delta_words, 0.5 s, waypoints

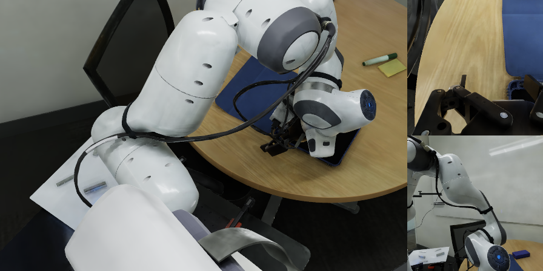R 179 1120 806, -53 79 31, 53 2 85, 88. Camera 1120, 0 81 59, 100 0 0

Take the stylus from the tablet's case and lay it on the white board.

R right 6 down 1 away 5 tipaway 1
